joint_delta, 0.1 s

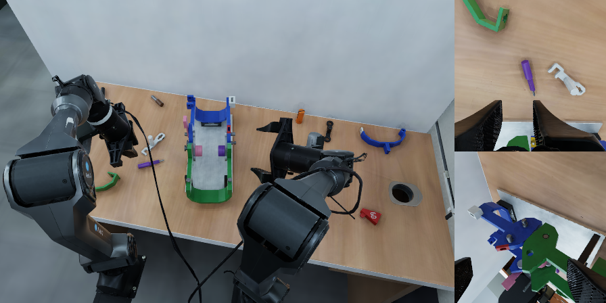R joints -30 84 -41 63 63 11, 297 -107 140, 47 66 -59, -78 0 -63, 90. L joints 21 84 -55 -16 64 -78, 260 206 110, 15 -21 -97, 95 31 8, 30. Camera -178 -117 807, 56 11 -82, 20 -98 1

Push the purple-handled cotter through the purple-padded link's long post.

R500500500500500500501 L514549510487464439499
